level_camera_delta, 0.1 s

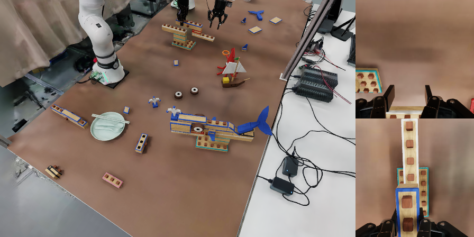R 28 730 1320, 0 100 -1, 45 1 89, 32. L 253 767 1324, -18 92 -34, 90 2 -44, 52. Camera 901, -1 82 57, 100 1 0

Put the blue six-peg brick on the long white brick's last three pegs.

R490504507500500498468 L500500500500500500501
